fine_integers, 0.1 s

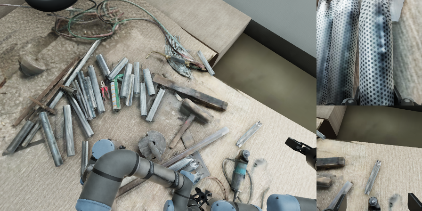R 373 -421 545, 52 1 -86, -1 -100 -1, 87. L 9 -160 52, 31 23 -92, -40 -85 -35, 46. Camera 52 37 1258, 29 14 -95, 45 -90 0
37316,-42055,54499,-30188,148,-8377,8710,860,-15959,5166,-27356,6648,-3615,4614

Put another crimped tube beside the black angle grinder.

37320,-42054,54498,-30188,148,-8377,8711,4577,-18613,11490,-28957,7081,-3199,592
